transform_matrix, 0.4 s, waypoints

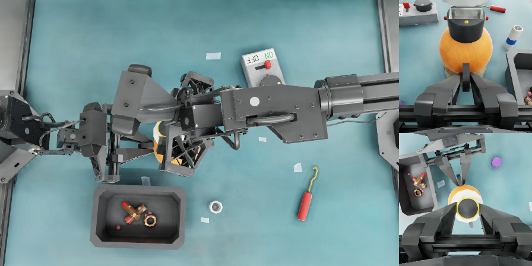R -25 75 204, 9 41 -91, 98 -22 0, 31. L -32 130 67, 0 -89 -45, -100 -2 4, 10. Camera -151 35 781, 20 -2 -98, 0 -100 2
right matrix: 0.199 0.976 0.088 -0.025 0.885 -0.217 0.413 0.075 0.422 -0.004 -0.907 0.204; gripper: 0.031
left matrix: 0.045 -0.999 0.004 -0.032 -0.449 -0.024 -0.893 0.130 0.893 0.039 -0.449 0.067; gripper: 0.010

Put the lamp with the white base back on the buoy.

right matrix: 0.198 0.976 0.093 -0.028 0.878 -0.219 0.426 0.076 0.436 -0.003 -0.900 0.203; gripper: 0.000
left matrix: 0.045 -0.999 0.003 -0.032 -0.449 -0.023 -0.893 0.130 0.892 0.039 -0.450 0.067; gripper: 0.000
